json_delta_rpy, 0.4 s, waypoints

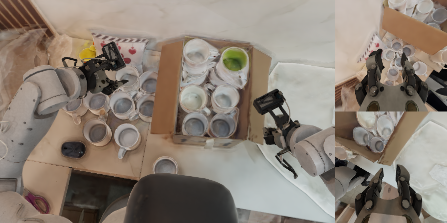R 375 -238 281, 31 23 -92, 60 -80 1, 34. L 461 206 268, 49 -53 -69, -80 -59 -12, 47. Camera 180 18 1228, 20 3 -98, 17 -99 0

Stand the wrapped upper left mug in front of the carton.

{"right": {"position": {"x": 12.6, "y": 98.2, "z": -73.1}, "rotation": {"roll": -13.3, "pitch": 20.7, "yaw": 3.6}, "grip": 0.27}, "left": {"position": {"x": 67.6, "y": -151.4, "z": -16.5}, "rotation": {"roll": 13.7, "pitch": 13.6, "yaw": -16.3}, "grip": 0.38}}
